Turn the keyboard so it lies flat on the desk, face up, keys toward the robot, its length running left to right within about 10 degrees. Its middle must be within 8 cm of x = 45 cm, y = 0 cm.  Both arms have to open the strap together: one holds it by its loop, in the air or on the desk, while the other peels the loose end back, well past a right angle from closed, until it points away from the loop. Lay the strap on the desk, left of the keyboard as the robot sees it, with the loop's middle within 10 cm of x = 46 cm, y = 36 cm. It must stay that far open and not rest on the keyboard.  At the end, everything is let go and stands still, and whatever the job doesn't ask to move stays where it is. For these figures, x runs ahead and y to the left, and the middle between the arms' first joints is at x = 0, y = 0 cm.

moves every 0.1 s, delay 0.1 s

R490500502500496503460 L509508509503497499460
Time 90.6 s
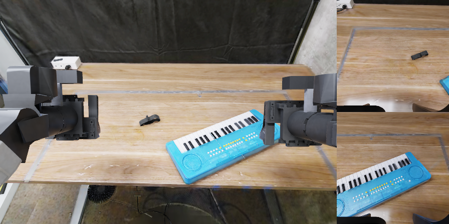C546 R572601331500568573600499501073 L446599334500566575600499500073

R480500505500491507460 L518516517506495499460
R474499506500488509460 L524522522507493498460
R468500508500486511461 L524530524507491498536
R465502509499484511482 L521530528508488497540
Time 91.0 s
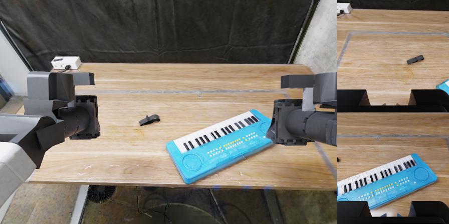C546 R568600331493567574600504506009 L453601338500561579600498501022

R466504509498484511500 L519529530508487498540
R465504509498484512500 L520531530508487497526
R464503508499484512500 L521530531509487497510
R465502507499484512500 L519528528509487498505
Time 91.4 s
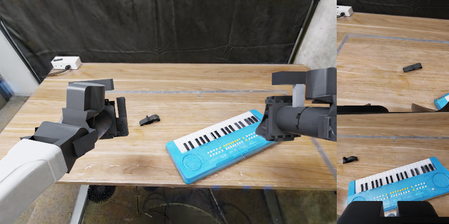C546 R561600334478566572598513518000 L460607345496556583600497507070

R464501507499484512500 L520529528509488498500
R464501508499484512500 L520530528508488498500
R465501508499484512500 L519529526508489498500
R465501507499484512540 L520531526507490498500
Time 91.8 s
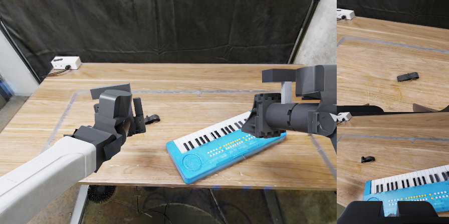C546 R550600336460562567591524533000 L469615354489548587599494516074

R465501507499484513540 L521531526507490498500
R466501506499484512540 L520529524506491498500
R465500507499484512531 L521528525507491498500
R464500507499484513513 L523522528508491498500
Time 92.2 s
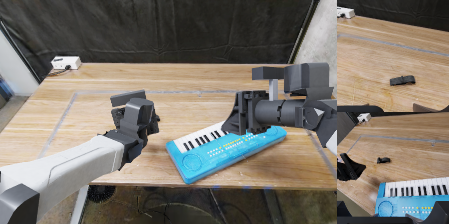C546 R541600338445558560583533545049 L477626361484544588597492522074

R466500506499484512508 L523517529510491497500
R462500506498483514500 L515510521507493497500
R458500507498481515500 L505505511505495498500
R454499507498479517500 L499502505503496499500
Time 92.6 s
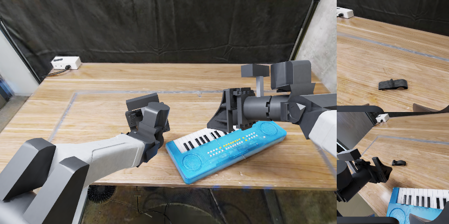C546 R531600340430551551571541556060 L484631368480539590596489526074

R452499507499478517500 L498502504502497499500
R456499506499479517500 L498504502
R461498505499481515500 L498506501
R467497503499483513500 L499506501
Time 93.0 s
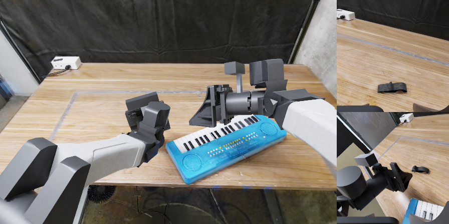C546 R518600343415539536552551568060 L484630369479536591595488527074

R478497501499488510500 L498506501
R482498500498490508500 L498506501
R484500500498491507500 L498506501
R484503501497491507500 L498507501
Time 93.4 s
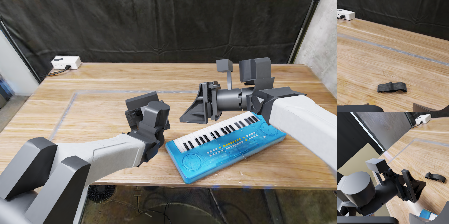C546 R512598344409531526540554574060 L484630369479536591595487527074

R484506501497492506500 L498506501
R486507500496492505500 L499506501
R487505500497493505500 L499507501
R487504501497493505500 L499507501
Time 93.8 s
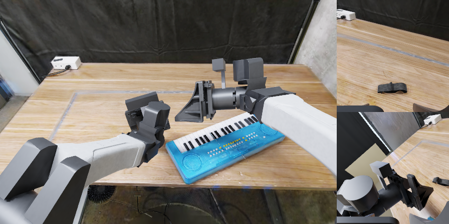C546 R508598345406527521533556576060 L484630369479536591595487528074

R489504500497494504500 L499507501
R492506500497495503500 L499507501
R495507499497496502500 L499507501
R496507499497497501500 L499507500
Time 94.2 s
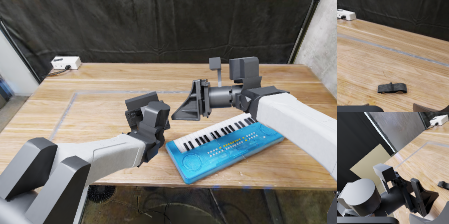C546 R505597346404523517528557577060 L484630369478536591595487528074

R497508499497498501500 L499506500
R497508499496498501500 L499506500
R497509499496498501500 L499506500
R497509499496498501500 L500506500
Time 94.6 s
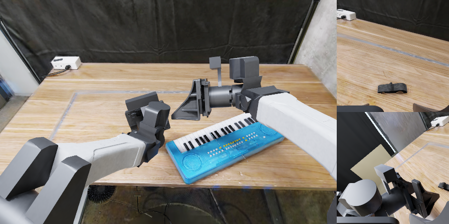C546 R505597346404523517527557578060 L484630369478536591595487528074

R497509499496498500500 L499506500
R497510499496498500500 L499506500
R497510499496498500500 L499505500
R497511498496498500500 L500504500
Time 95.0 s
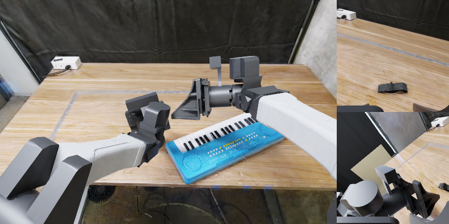C546 R505596346404522517527556578060 L484630369478536591595487528074

R497511498496498500500 L500504500
R497511498496498500500 L500504500
R497511498496498500500 L499505500
R497511498496498500500 L499504500
R498510499496498500500 L499504500
R499508499497499500500 L500503500
R500504499 L500503500
L500503500
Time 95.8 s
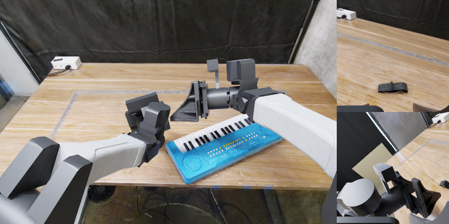C546 R504599346404523515526558577060 L484631369478536590595487528074

L500503500
L500503500
L500503500
L499503500
L500502500
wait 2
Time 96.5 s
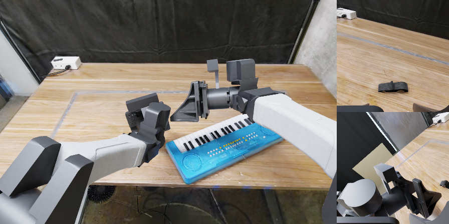C546 R504599346404523515526559577060 L483631369478537590595488529074

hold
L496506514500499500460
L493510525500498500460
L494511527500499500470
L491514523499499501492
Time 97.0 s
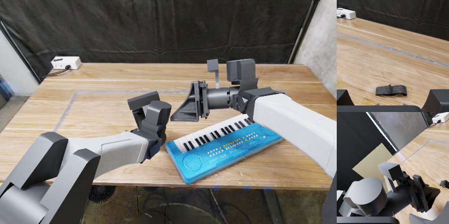C546 R504599346404523515526559577060 L484632372477536590595487529040

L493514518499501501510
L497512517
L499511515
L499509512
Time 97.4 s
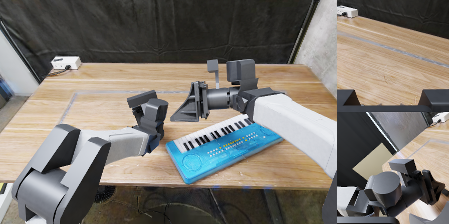C546 R504599345404523515526559577060 L481638379474537589594488533031

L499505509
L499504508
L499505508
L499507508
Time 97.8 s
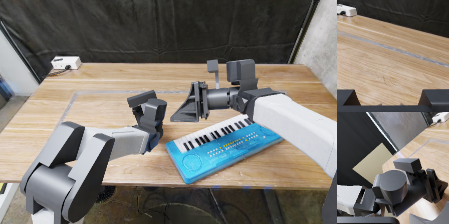C546 R504599345404523515526559576060 L480640382474537589594488532031

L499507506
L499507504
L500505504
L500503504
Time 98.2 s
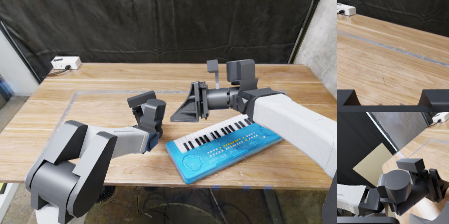C546 R504599345404523515526559576060 L480642384474537589594488532031

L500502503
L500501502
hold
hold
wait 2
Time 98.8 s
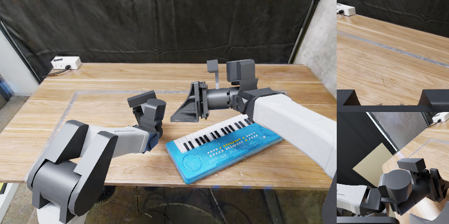C546 R504599345404523515526559576060 L480642384475536590594487532031

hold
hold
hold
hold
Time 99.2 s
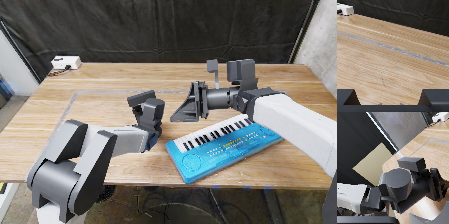C546 R504599345404523515526559576060 L480642384476537590595488530031

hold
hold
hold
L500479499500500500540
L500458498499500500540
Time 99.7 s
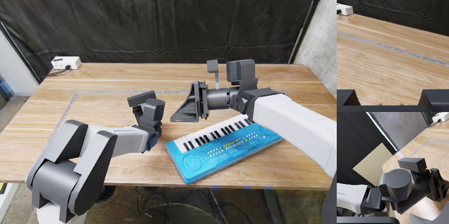C546 R504599345404523515526559576060 L480642385476537590595488530037

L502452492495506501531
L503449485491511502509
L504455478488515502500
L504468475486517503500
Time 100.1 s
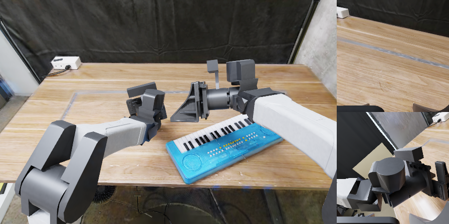C546 R504599345404523515526559576060 L481632384481541589596490525074

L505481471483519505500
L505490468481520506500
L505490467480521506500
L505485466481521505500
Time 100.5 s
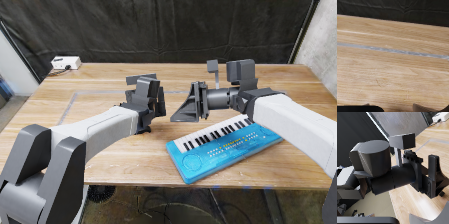C546 R504599345404523515526559576060 L483627380495552585599496509074

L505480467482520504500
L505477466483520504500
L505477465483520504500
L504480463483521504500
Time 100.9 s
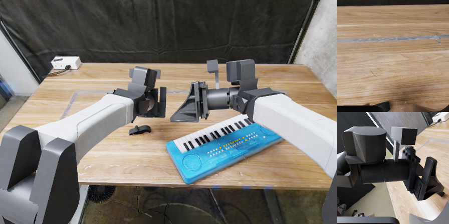C546 R504599345404523515526559576060 L485624375506564576600499493074

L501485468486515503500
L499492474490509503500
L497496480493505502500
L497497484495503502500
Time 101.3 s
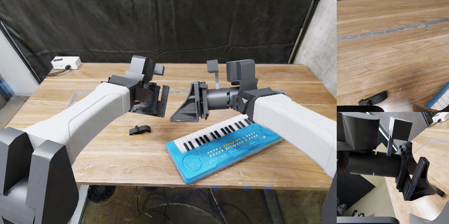C546 R504599345404523515526559576060 L487620370516573566597500477074

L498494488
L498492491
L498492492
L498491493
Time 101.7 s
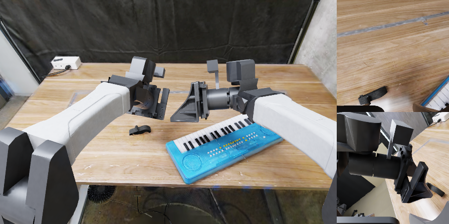C546 R504599345404523515526559576060 L486621368516575564597500475074

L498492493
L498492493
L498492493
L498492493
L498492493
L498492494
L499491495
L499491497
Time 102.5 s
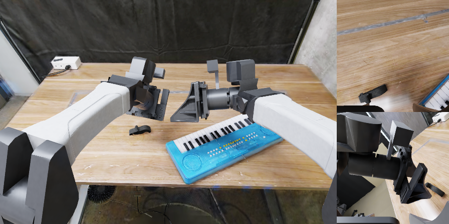C546 R504599345404523515526559576060 L486622367516576563597501475074

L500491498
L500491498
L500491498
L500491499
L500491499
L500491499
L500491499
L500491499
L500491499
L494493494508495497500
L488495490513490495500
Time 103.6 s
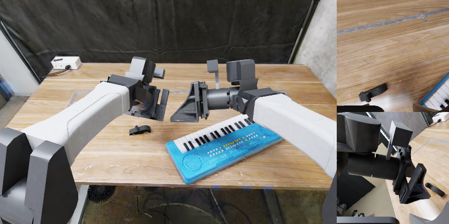C546 R504599345404523515526559576060 L486621366516577562597501475074

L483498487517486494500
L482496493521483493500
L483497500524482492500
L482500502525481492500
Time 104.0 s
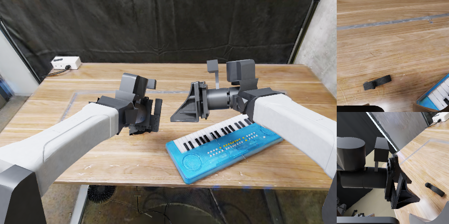C546 R504599345404523515526559576060 L481624358512569571599499484074

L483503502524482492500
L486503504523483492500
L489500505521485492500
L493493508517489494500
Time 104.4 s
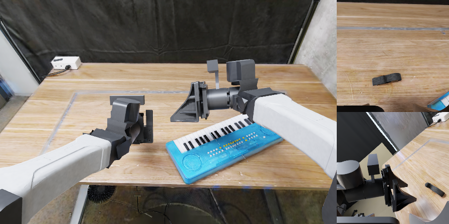C546 R504599345404523515526559576060 L475629355504558581600497497074

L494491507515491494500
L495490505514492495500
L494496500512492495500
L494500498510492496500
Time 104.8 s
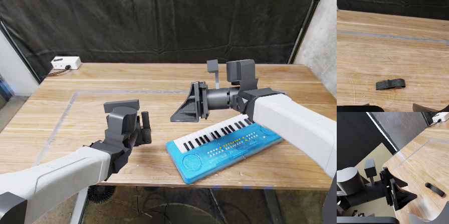C546 R504599345404523515526559576060 L473630356499547588600493505074

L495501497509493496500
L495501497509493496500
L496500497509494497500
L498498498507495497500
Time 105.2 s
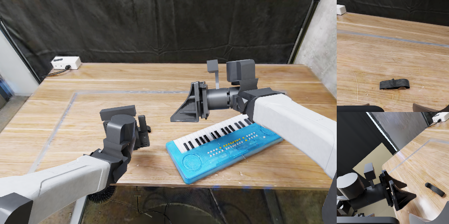C546 R504599345404523515526559576060 L470632355495542591599490510074

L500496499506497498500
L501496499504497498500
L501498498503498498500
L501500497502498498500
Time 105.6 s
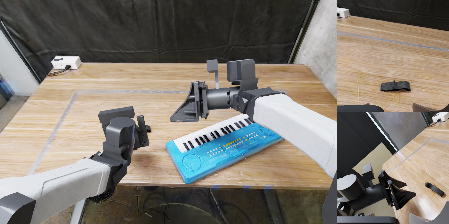C546 R504599345404523515526559576060 L470632355493539592599489512074

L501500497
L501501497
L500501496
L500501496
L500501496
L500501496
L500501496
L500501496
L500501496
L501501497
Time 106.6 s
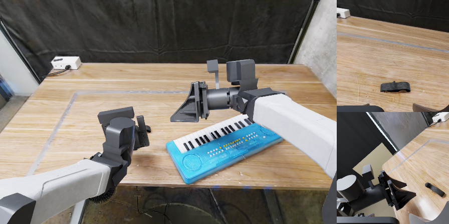C546 R504599345404523515526559576060 L470632355493538592599488512074

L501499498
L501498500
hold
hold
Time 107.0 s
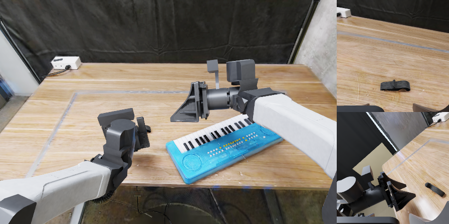C546 R504599345404523515526559576060 L470632355492538592598487513074

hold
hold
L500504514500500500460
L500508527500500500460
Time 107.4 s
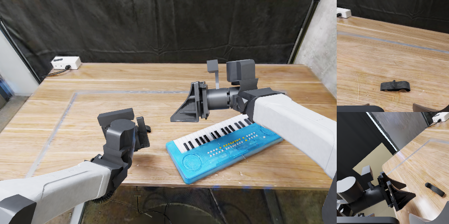C546 R504599345404523515526559576060 L470632355492537593598487513067

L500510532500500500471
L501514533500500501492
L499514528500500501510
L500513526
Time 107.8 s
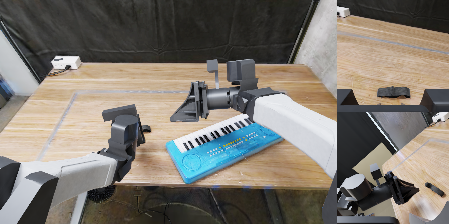C546 R504599345404523515526559576060 L471635362491537592598487514033

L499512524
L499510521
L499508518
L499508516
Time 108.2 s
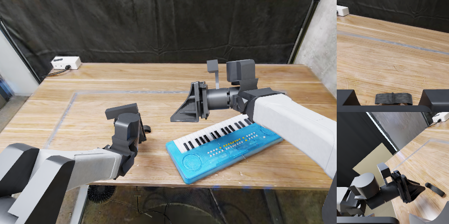C546 R504599345404523515526559576060 L471638366491537592598487515031

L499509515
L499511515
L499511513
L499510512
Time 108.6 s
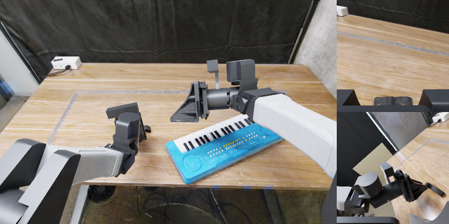C546 R504599345404523515526559576060 L471639368491536593598487515031

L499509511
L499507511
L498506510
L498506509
